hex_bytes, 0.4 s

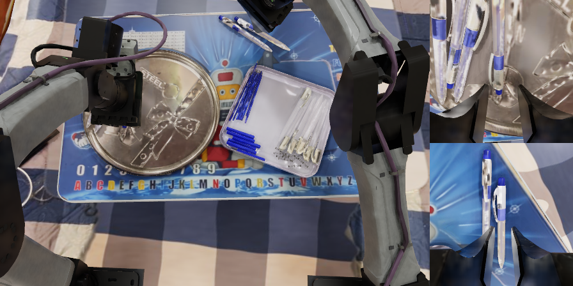R 83 696 483, -40 87 29, 57 -1 82, 21. L -187 714 272, 5 96 28, 100 -3 -8, 37. Camera 733, -1 95 30, 100 2 0

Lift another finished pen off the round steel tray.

8A78107127C58707F826B7F681B8297E780C806FFF
